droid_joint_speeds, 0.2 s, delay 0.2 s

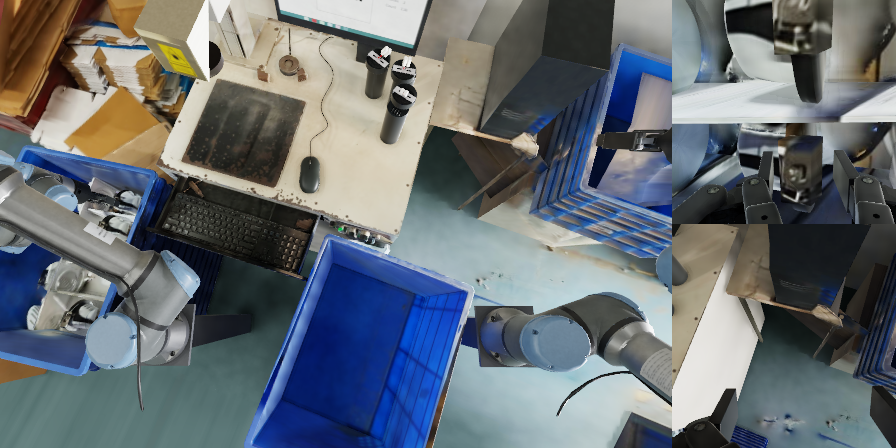R joints -72 -53 -113 -75 83 15, 375 -528 416, 48 2 -88, 1 -100 -1, 88. L joints -34 -142 -106 -31 81 -112, 442 827 -209, 3 -21 -98, 20 96 -20, 43. Camera 70 2 979, 24 0 -97, 1 -100 0

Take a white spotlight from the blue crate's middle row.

[1.01, 0.22, -0.28, 0.28, -0.35, 0.13, 0.00, 0.00, 0.00, 0.00, 0.00, 0.00, -0.01, 0.97]
